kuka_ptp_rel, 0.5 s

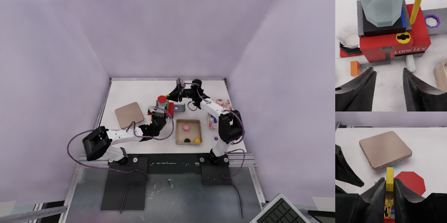R joints 22 100 69 23 -66 -6, 353 3 261, 4 100 -6, 100 -4 -1, 8. L joints -60 80 39 11 -46 -23, 274 56 138, 92 -16 -35, -17 -99 0, 40. Camera -164 14 945, 51 -1 -86, 0 -100 1

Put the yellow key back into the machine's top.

R: PTP_REL {A1 0.53, A2 0.86, A3 -0.93, A4 1.54, A5 0.53, A6 -0.07}
R: GRIP(0.0)
L: PTP_REL {A1 -1.73, A2 0.93, A3 -0.43, A4 4.13, A5 -1.18, A6 2.11}
L: GRIP(38.5)
